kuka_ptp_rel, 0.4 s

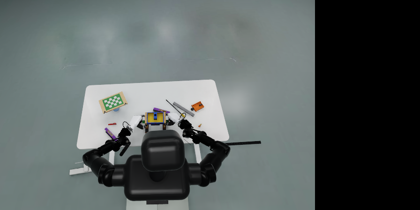R joints 42 -29 22 87 -85 -3 -22, 424 -62 58, -2 85 -52, 100 2 -1, 43, tips -45 117 186, -46 179 203, -49 123 148, -68 130 138, -88 137 128. L joints -29 25 -23 -83 93 24 11, 423 82 58, 13 -85 -51, 97 0 24, 44, tips 36 105 189, 38 184 200, 43 125 148, 65 130 140, 85 134 133. Camera -90 -7 1309, 47 0 -88, -1 -100 0

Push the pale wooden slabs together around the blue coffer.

R: PTP_REL {A1 -0.04, A2 -0.01, A3 0.09, A4 -0.01, A5 -0.04, A6 -0.01, A7 0.03}
R: GRIP(71.6)
L: PTP_REL {A1 -0.02, A2 0.16, A3 -0.16, A4 0.36, A5 -0.01, A6 0.08, A7 -0.46}
L: GRIP(72.7)
